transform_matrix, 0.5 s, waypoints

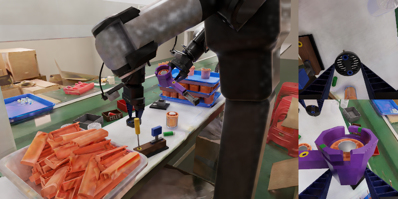R 349 -106 172, 42 60 -68, 91 -32 28, 68. L 312 199 84, 5 6 -100, 92 -39 2, 61. Camera -192 761 439, 57 -75 -34, -80 -60 -1
right matrix: 0.052 0.905 0.422 0.349 0.736 -0.320 0.596 -0.106 0.675 0.279 -0.683 0.172; gripper: 0.068
left matrix: 0.387 0.921 0.047 0.312 0.919 -0.389 0.055 0.199 0.069 0.022 -0.997 0.084; gripper: 0.061

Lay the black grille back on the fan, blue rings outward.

right matrix: 0.053 0.905 0.422 0.349 0.737 -0.321 0.595 -0.106 0.674 0.279 -0.684 0.173; gripper: 0.026
left matrix: 0.514 0.849 0.124 0.332 0.840 -0.469 -0.272 0.056 -0.173 0.244 -0.954 0.211; gripper: 0.021
